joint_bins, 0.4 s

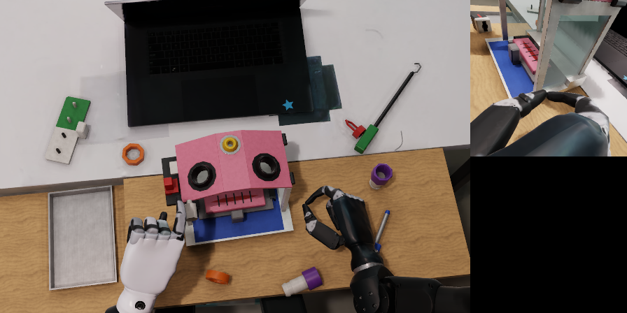R joints -49 -42 99 -5 36 2 -70, 448 -127 61, 44 83 -35, 90 -39 19, 0, tips 10 98 159, 10 127 172, -5 100 117, -19 108 113, -38 117 111. L joints -5 15 -24 -25 107 7 8, 403 102 182, 93 -12 -34, 23 -52 82, 41, tips 10 97 159, 11 161 162, 26 112 111, 34 109 111, 57 108 108. Camera 117 6 1117, 37 -1 -93, -3 -100 0

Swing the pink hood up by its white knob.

139 127 106 126 118 139 141 0 128 128 128 128 128 128 128 128 128 128 128 128 128 128 128 130 122 122 170 165 165 200 154 128 128 128 128 128 128 128 128 128 128 128 128 128 128 128
